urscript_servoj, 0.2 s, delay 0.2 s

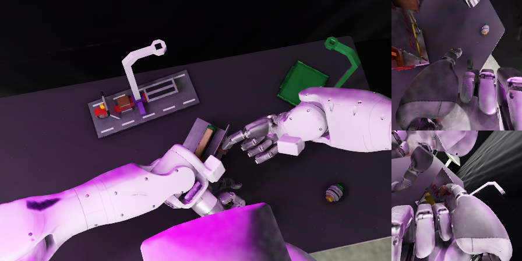R joints 117 -41 -59 96 40 19 -22, 383 -81 182, -26 97 -4, 4 6 100, 16, tips -46 -81 198, -45 -105 197, -28 -77 98, -6 -78 91, 12 -85 82. L joints 85 -29 -16 102 130 -59 4, 275 -100 128, 21 -84 -50, -97 -14 -18, 30, tips -47 78 196, -46 115 196, -26 79 99, -6 81 93, 13 87 83. Camera 172 34 1059, 29 -6 -96, -21 -98 0
servoj([2.0334, -0.7159, -1.0348, 1.6716, 0.7019, 0.3312, -0.3858]) # right
rq_move(211) # right
set_thumb([-0.046, -0.081, 0.198]) # right
set_index([-0.045, -0.105, 0.197]) # right
set_middle([-0.028, -0.077, 0.098]) # right
set_ring([-0.006, -0.078, 0.091]) # right
set_little([0.012, -0.085, 0.082]) # right
servoj([1.4784, -0.5070, -0.2814, 1.7724, 2.2742, -1.0261, 0.0641]) # left
rq_move(176) # left
set_thumb([-0.047, 0.078, 0.196]) # left
set_index([-0.046, 0.115, 0.196]) # left
set_middle([-0.026, 0.079, 0.099]) # left
set_ring([-0.006, 0.081, 0.093]) # left
set_little([0.013, 0.087, 0.083]) # left

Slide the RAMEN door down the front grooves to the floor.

servoj([2.0106, -0.7055, -1.0328, 1.6560, 0.6943, 0.3338, -0.3754]) # right
rq_move(255) # right
set_thumb([-0.047, -0.081, 0.198]) # right
set_index([-0.045, -0.106, 0.197]) # right
rq_move(169) # left
